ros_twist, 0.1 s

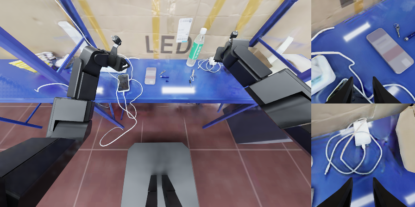R 715 -373 104, 57 -28 -77, -37 -93 7, 29. L 659 194 118, 58 -46 -67, -62 -78 0, 28. Base. Camera 218 29 446, 49 0 -87, -1 -100 0

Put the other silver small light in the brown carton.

right_twist: {linear: {x: -0.018, y: 0.098, z: -0.006}, angular: {x: 0.08, y: -0.06, z: -0.04}}
right_gripper: {position: 0.030}
left_twist: {linear: {x: 0.000, y: 0.000, z: 0.000}, angular: {x: 0.00, y: 0.00, z: 0.00}}
left_gripper: {position: 0.028}
cmd_vel: {linear: {x: 0.000, y: 0.000}, angular: {z: 0.00}}
